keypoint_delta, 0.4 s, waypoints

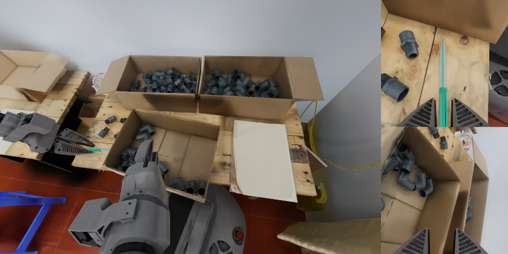R -129 379 153, -17 57 80, -12 -82 56, 31. L -423 545 232, 50 87 1, 3 0 -100, 19. Base. Camera 571, -7 87 49, 100 8 0

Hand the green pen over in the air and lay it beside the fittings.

R500500500501503498500496503 L467465487498501487498504496 B500500500
